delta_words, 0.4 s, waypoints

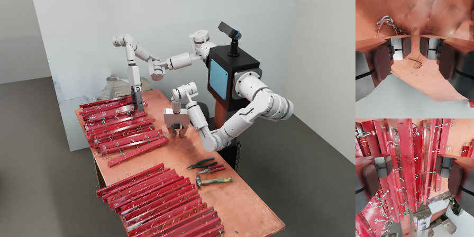R -257 1122 1746, 12 90 -41, 33 -43 -84, 101. L 1 1282 1688, 4 91 41, -100 0 8, 27. Camera 1298, 0 56 83, 100 0 0

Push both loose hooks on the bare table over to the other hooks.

R right 3 near 2 tipaway 0 open 1 L away 2 ccw 1 close 1
